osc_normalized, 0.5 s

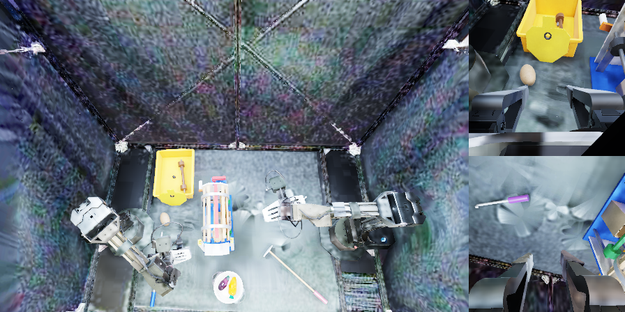R 54 -154 240, 33 11 -94, -35 94 -1, 30. L -46 250 149, 80 15 -58, 20 -98 2, 47. Camera -225 -6 1236, 45 2 -89, 2 -100 -1

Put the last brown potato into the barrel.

[0.000, 0.000, 0.000, 0.000, 0.000, 0.000, 0.07, 0.280, 0.171, -0.136, 0.006, 0.000, 0.150, -0.48]
